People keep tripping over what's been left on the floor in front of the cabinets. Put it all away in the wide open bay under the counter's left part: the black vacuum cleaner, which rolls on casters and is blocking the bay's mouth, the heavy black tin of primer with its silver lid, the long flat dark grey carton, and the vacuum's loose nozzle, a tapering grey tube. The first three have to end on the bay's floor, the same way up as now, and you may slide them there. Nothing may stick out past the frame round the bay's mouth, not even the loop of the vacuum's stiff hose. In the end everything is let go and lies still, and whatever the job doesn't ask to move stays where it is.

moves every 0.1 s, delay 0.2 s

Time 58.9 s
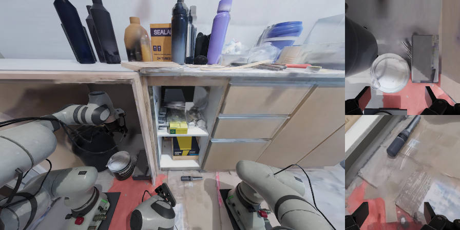C533 R497713317536580548555524420088e573606240 L404633378499599514600501503088e396565249

R530500517502512499492e502505497
R528501520501512499495e499507499
R527501520501512498494
R528502522501512498494
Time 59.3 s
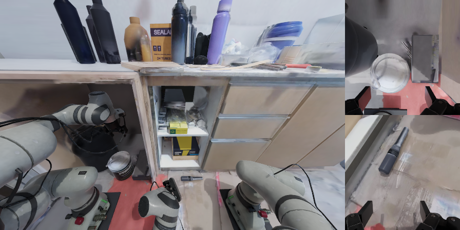C533 R508713324544579543540525412078e572605241 L404633378499599514600501503088e396565249

R517501514501507499500
R517501513501507499494
R522502515501510498494
R529502522501512498495
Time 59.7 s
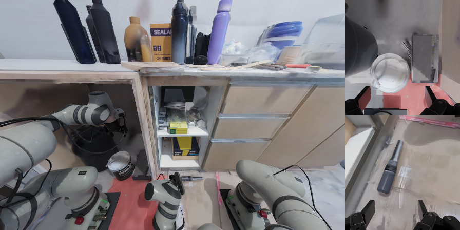C533 R518713332551578537528526408072e570607242 L404633378499599514600501503088e396565249

R517502518500508499500
R512501511500505499494
R513501507501505499494e498508499
R515501510501506499495e497509500
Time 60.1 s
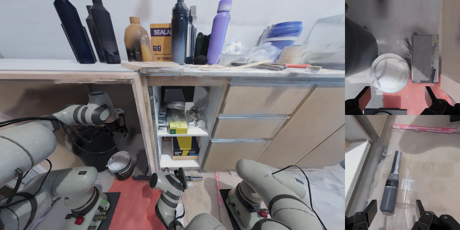C533 R526714339557576531516526405066e566608244 L404633378499599514600501503088e396565249

R511501510501505499500
R508501506500503499500
R506500504500503499500
R507500503
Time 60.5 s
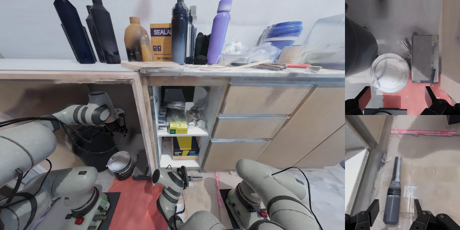C533 R531714343560575528509528404060e565610245 L404633378499599514600501503088e396565249

R506501504500503499500
R507501504
R506501505500503499500
R504501502
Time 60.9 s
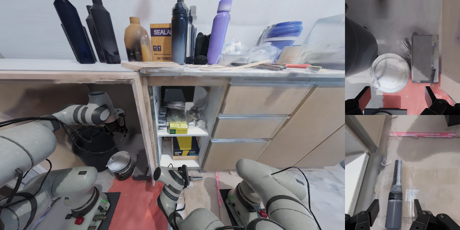C533 R534714344561575526506528404060e564610245 L404633378499599514600501503088e396565249

hold
hold
hold
hold
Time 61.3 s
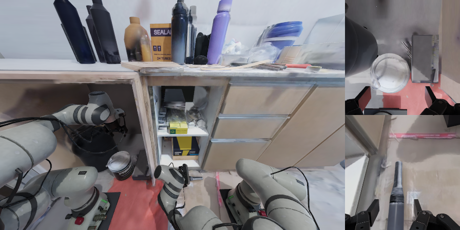C533 R535715345562575524504527404060e563610246 L404633378499599514600501503088e396565249

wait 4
R502508504
R503516508
R505526513
R504528515
R503523511
R501518508
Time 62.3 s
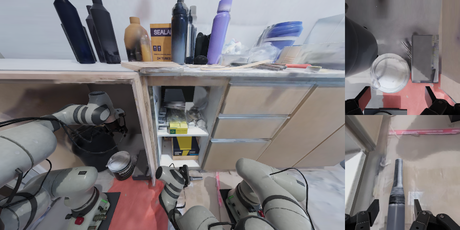C533 R537721348563574524504528404060e561614248 L404633378499599514600501503088e396565249

R500515505
R500516505e496513503
R501516506e495513503
R500516505
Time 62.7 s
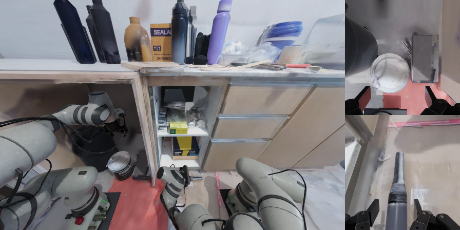C533 R538729351562574524504528404060e558619250 L404633378499599514600501503088e396565249

R500509503500500501460
R498503501500500501460
R499499500500500500460
R499499500499500500460
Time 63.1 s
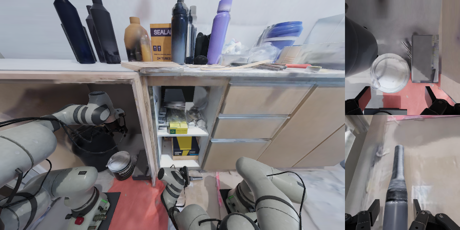C533 R538734353562574524504528404053e556623251 L404633378499599514600501503088e396565249

R500499500500500500462
R500499500500500500467
R500499500500500500467
R500499500500500500467
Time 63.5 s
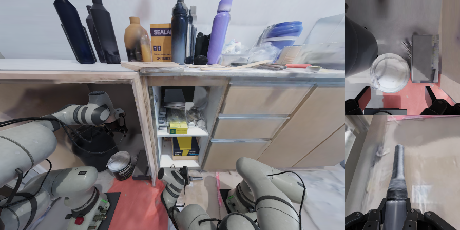C533 R538734353562574524504528404033e556622251 L404633378499599514600501503088e396565249

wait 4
R499492496
R499486491
R499478485
R500475483
R501474484
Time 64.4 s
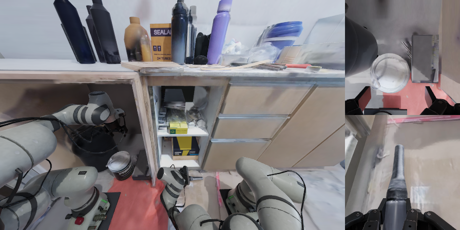C533 R538730351562574524504528404033e558620250 L404633378499599514600501503088e396565249

R500475484
R500480487
R500484490
R501492496
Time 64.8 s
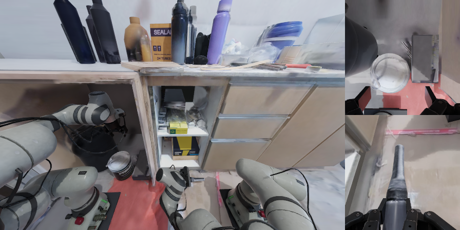C533 R537720344562574524504528404033e563614245 L404633378499599514600501503088e396565249

R500497499
hold
hold
R492499492499497500490
